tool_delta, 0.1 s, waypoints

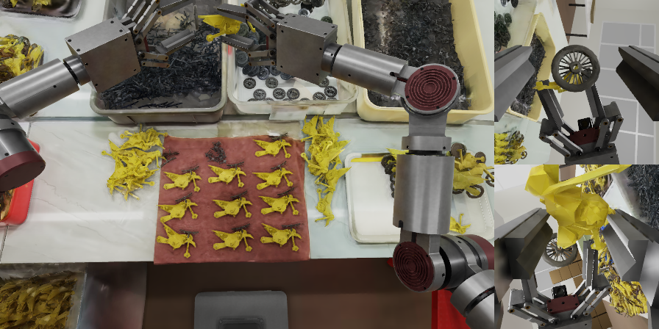R -35 446 409, -79 27 55, 7 93 -36, 39. L -102 429 409, 72 19 66, 11 -98 16, 63. Camera 820, 0 95 31, 100 0 0

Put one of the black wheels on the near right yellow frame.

R500500500500500500489 L499501500499500500469
